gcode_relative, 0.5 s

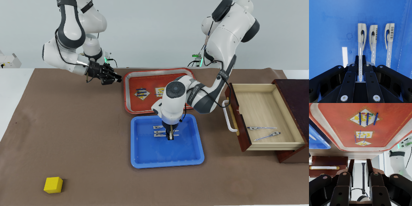R 373 -188 158, -8 83 -56, -100 -10 0, 20. L 620 56 19, 1 0 -100, -100 -4 -1, 9. Camera 1049 -38 875, -59 3 -81, 2 100 2

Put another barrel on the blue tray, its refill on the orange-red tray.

T1 G91 G1 X0.0 Y0.0 Z0.0 A0.0 B0.0 C0.0 S20.3
T2 G91 G1 X0.2 Y0.9 Z-0.4 A0.1 B0.2 C0.1 S23.8
